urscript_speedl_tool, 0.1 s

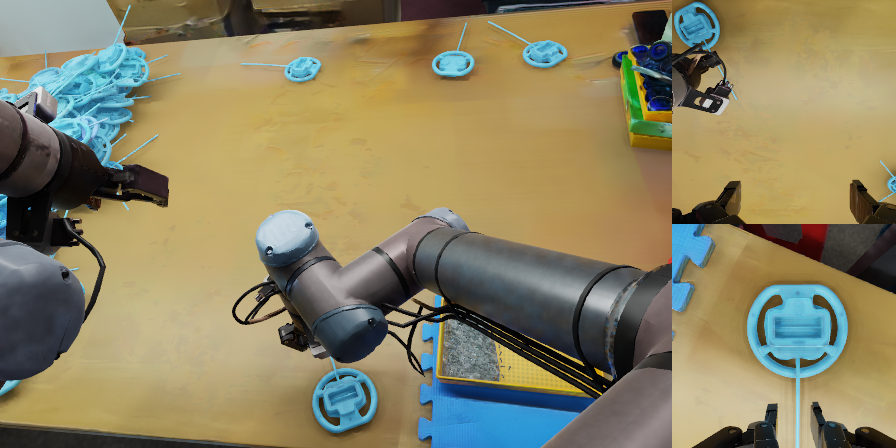R -139 779 368, 0 100 1, -96 0 -28, 30. L -334 433 421, 4 89 46, -100 -1 10, 88. Camera 839, -13 77 62, 99 16 0

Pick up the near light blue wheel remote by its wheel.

speedl(in_tool([0.000, 0.000, 0.000, 0.00, 0.00, 0.00]), a=5) # right
rq_move(169) # right
speedl(in_tool([0.000, 0.000, 0.000, 0.00, 0.00, 0.00]), a=5) # left
rq_move(0) # left
